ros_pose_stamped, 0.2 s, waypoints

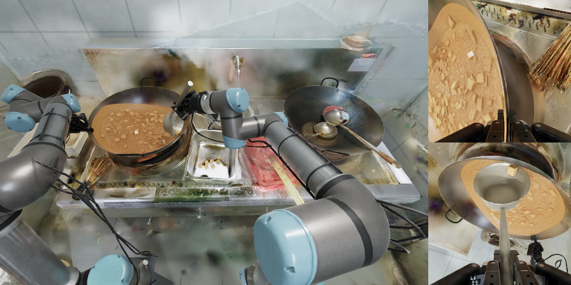R 551 130 437, 46 76 -46, -89 38 -27, 16. L 602 591 245, 21 -44 -88, -35 80 -48, 8. Camera -75 -14 965, 63 -1 -77, -2 -100 0
right_pose: {position: {x: 0.5513, y: 0.1303, z: 0.4374}, orientation: {x: -0.528, y: 0.673, z: 0.183, w: 0.485}}
right_gripper: {position: 0.0165}
left_pose: {position: {x: 0.6016, y: 0.5913, z: 0.2452}, orientation: {x: -0.198, y: 0.948, z: -0.242, w: 0.059}}
left_gripper: {position: 0.0080}

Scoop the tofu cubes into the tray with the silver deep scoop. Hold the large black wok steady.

right_pose: {position: {x: 0.5758, y: 0.1677, z: 0.4353}, orientation: {x: -0.538, y: 0.720, z: 0.183, w: 0.399}}
right_gripper: {position: 0.0000}
left_pose: {position: {x: 0.6016, y: 0.5913, z: 0.2452}, orientation: {x: -0.198, y: 0.948, z: -0.243, w: 0.059}}
left_gripper: {position: 0.0005}
